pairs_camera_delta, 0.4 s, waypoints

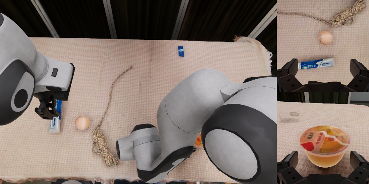R 227 199 790, 91 -2 41, 18 92 -34, 85. L -245 25 576, -2 39 92, -7 92 -39, 85. Camera 841, 1 -37 -93

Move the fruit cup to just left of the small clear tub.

R: position x=+22 y=+0 z=+6 rotation rx=-1.4 ry=-0.8 rz=+0.3
